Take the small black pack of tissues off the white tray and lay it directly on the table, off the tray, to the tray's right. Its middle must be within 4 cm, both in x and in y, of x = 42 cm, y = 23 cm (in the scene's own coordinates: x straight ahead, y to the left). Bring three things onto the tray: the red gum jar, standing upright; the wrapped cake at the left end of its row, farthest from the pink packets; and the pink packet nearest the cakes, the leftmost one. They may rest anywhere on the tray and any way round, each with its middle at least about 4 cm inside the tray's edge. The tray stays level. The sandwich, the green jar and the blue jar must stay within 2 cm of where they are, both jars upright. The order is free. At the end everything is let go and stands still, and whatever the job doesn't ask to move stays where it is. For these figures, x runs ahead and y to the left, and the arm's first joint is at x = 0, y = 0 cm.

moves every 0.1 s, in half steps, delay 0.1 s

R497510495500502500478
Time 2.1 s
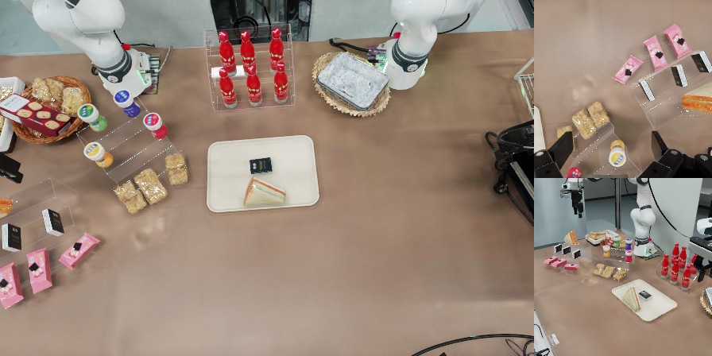C568 R354656310498600497400498501088e353596430

R495518491502502499478
R487544480503506498481
R484560470505510497491
R477586460510516494500
R474598455513522494500
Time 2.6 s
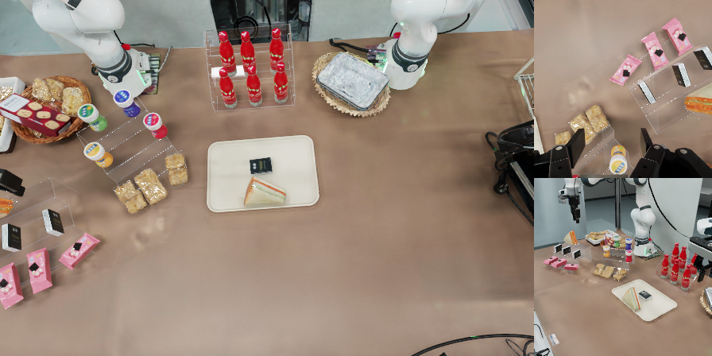C568 R351667306499600501400499508066e353599424

R471604450516526492500
R476604449516528492500
R475602452518530491500
R475604452520532490500
R476606454520532490500
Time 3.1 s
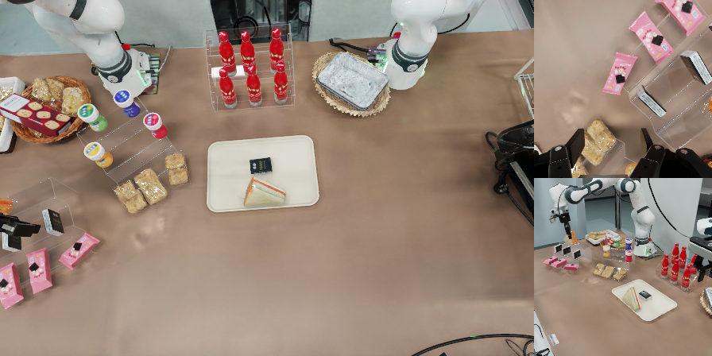C568 R344696294508598515406503534066e350611400

R478606453518530491500
R482604459518528491500
R483602461515526491500
R484592467512520493500
R491580475509516495500
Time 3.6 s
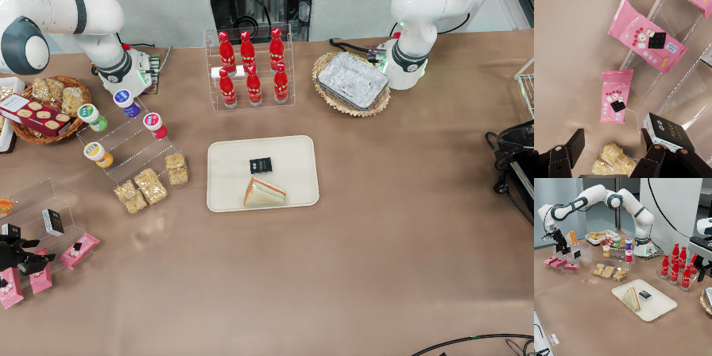C568 R338726284522594527419502558066e344635380

R502558485508512497500
R503548493505508497500
R503530498
R503518501502504499500
R504504500
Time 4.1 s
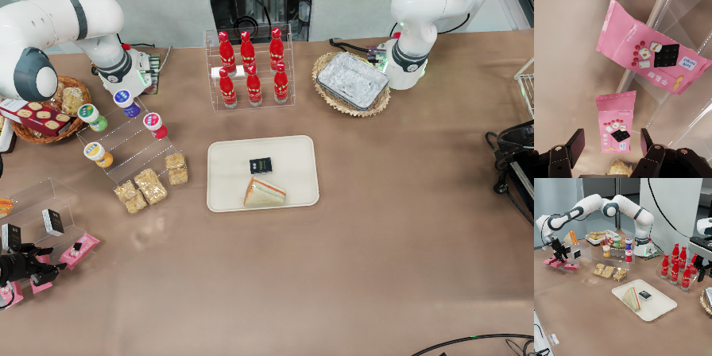C568 R337740281527592530424501565066e341649374

hold
hold
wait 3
R500510500
R501520502
R506540506
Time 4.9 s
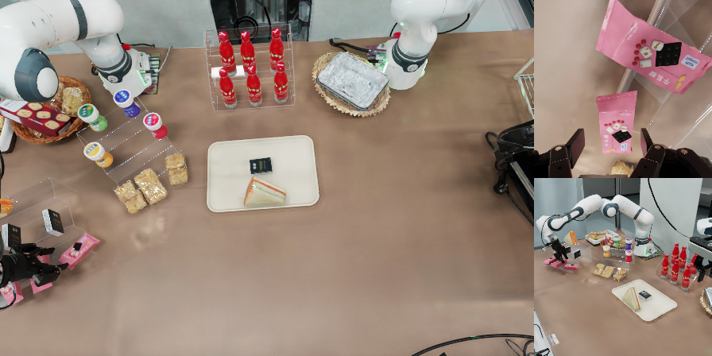C568 R338742282527591530424501565066e341650373

R515552512
R516550514
R513538513
R506522510
R505520509
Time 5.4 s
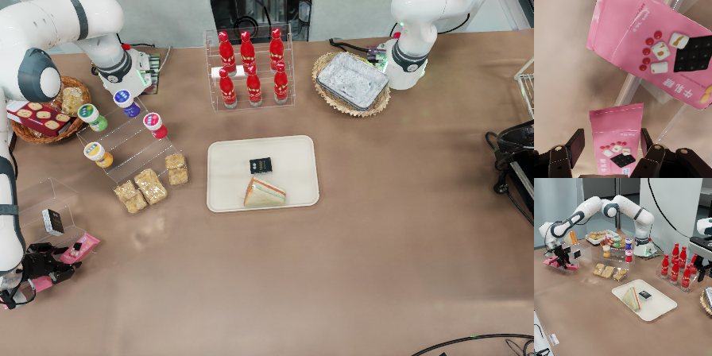C568 R340753284527591530424500565066e342650373

R506516506
R505512504
R502504503
hold
hold
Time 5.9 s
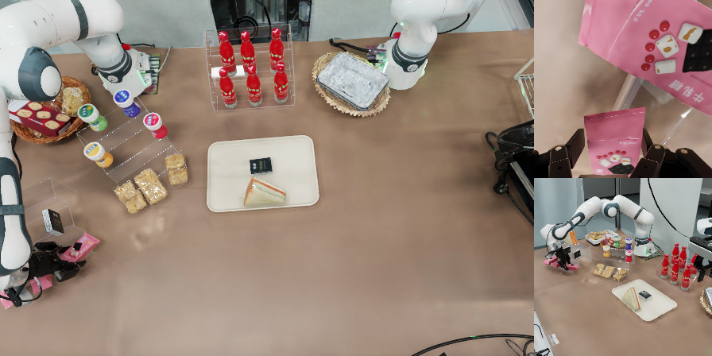C568 R341756285527591530424500565066e343649373

hold
hold
hold
hold
hold
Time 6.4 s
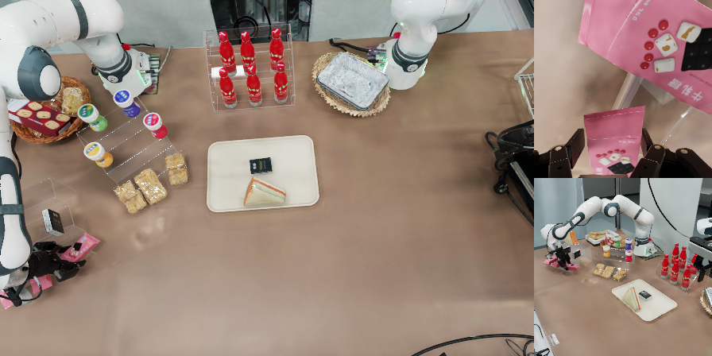C568 R341756286527591530424501565066e343649373

hold
hold
R500500500500502500460
R500500500500502500460
R500498500500502500460
R499498498500500500460
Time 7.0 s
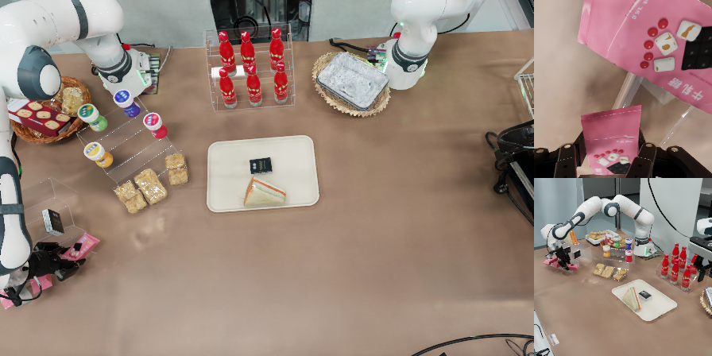C568 R341756286527591530425501566050e343649373

R500498500500500500460
R500500500500500500460
R500490500500500500460
R500480500500500500460
R500450500
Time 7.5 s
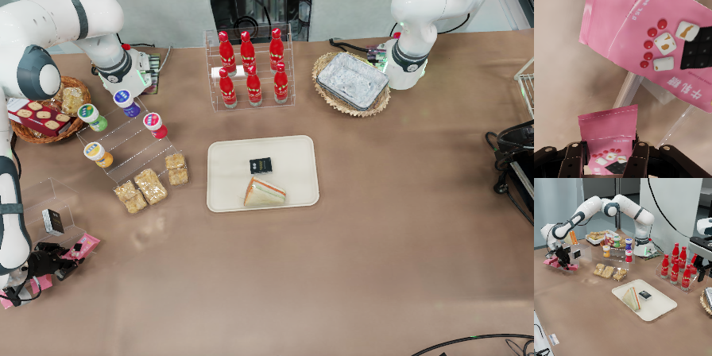C568 R341755285527592530425501566043e343647374

R501428502
R518418514500496500490
R537424529501492502490
R569446551501486502490
R588458563500484500490
